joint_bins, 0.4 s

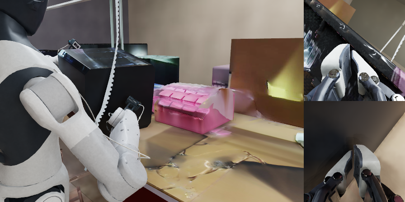R joints -66 -53 42 -114 -14 19 27, 445 36 66, 57 76 -32, 51 -63 -58, 0. L joints 79 -43 -112 -95 -31 -24 -55, 468 350 395, 60 -74 29, -74 -38 56, 0. Camera -253 -881 451, 68 69 -24, 71 -70 -1

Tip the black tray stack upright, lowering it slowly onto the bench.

117 133 135 134 137 106 116 0 120 136 134 113 136 141 134 0
